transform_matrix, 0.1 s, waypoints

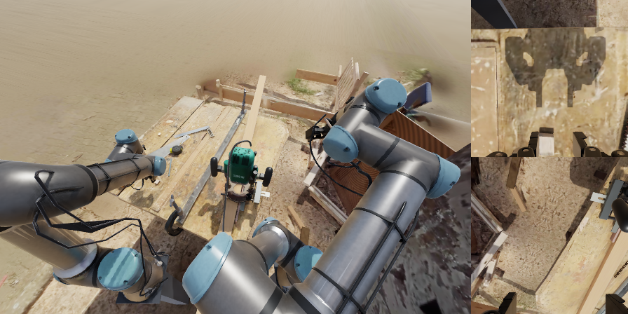R 372 -368 427, 46 0 -89, 0 100 0, 87. L 439 384 60, 0 0 -100, 41 91 0, 38. Camera -127 -39 923, 64 -2 -77, -1 -100 2
right matrix: -0.889 -0.001 0.457 0.372 0.001 1.000 0.003 -0.368 -0.457 0.003 -0.889 0.427; gripper: 0.087
left matrix: -0.914 0.406 -0.001 0.439 0.406 0.914 -0.002 0.384 0.000 -0.003 -1.000 0.060; gripper: 0.038

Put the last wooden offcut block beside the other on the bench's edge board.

left matrix: -0.916 0.401 -0.003 0.446 0.401 0.916 -0.002 0.376 0.001 -0.003 -1.000 0.059
